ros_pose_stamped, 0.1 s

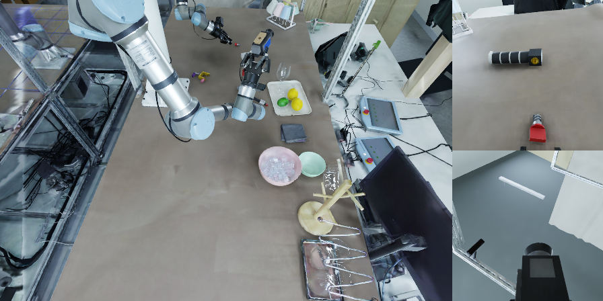R 538 -191 437, 26 65 71, -85 50 -15, 51. L 375 556 39, 79 14 -60, 9 -99 -12, 30. Camera 439 -1150 1009, -3 58 -82, 100 6 0
right_pose: {position: {x: 0.5375, y: -0.1911, z: 0.4371}, orientation: {x: -0.245, y: 0.291, z: 0.435, w: 0.816}}
right_gripper: {position: 0.0508}
left_pose: {position: {x: 0.3752, y: 0.5560, z: 0.0391}, orientation: {x: -0.894, y: -0.015, z: -0.441, w: 0.074}}
left_gripper: {position: 0.0300}

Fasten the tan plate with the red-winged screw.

right_pose: {position: {x: 0.5376, y: -0.1910, z: 0.4370}, orientation: {x: -0.245, y: 0.291, z: 0.435, w: 0.816}}
right_gripper: {position: 0.0109}
left_pose: {position: {x: 0.4122, y: 0.5622, z: 0.0220}, orientation: {x: -0.893, y: -0.017, z: -0.444, w: 0.070}}
left_gripper: {position: 0.0299}
